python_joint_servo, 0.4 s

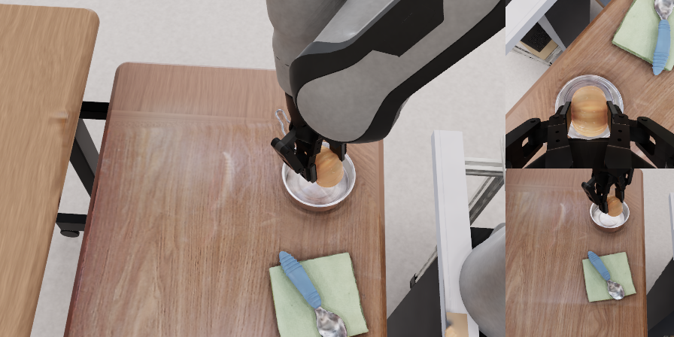R joints -1 -11 -32 -166 -4 144 153, 252 -138 71, -15 17 -97, 73 68 1, 40. Camera 317 245 792, 3 -45 -89, -100 -7 0
arm.servo_j([-0.025, -0.199, -0.564, -2.905, -0.070, 2.514, 2.669])
arm.gripper.move(0.040)

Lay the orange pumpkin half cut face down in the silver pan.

arm.servo_j([-0.023, -0.185, -0.563, -2.900, -0.068, 2.520, 2.668])
arm.gripper.move(0.000)
